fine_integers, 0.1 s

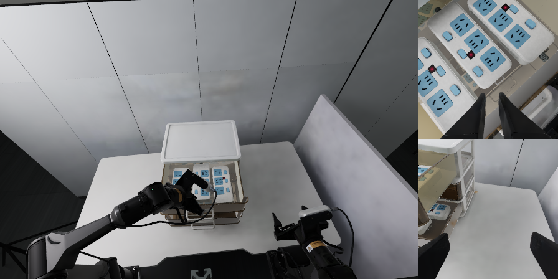R 108 -304 267, 89 5 -46, 11 -99 9, 100. L 194 21 272, 37 -34 -86, -68 -73 -1, 16. Camera -118 -29 920, 67 -4 -74, -9 -100 -3
10789,-30446,26704,26571,2173,16164,9980,19381,2060,27198,26659,-10515,7231,1556

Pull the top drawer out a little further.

10789,-30448,26707,26569,2173,16166,9980,19355,2110,27074,26653,-10587,7137,1444
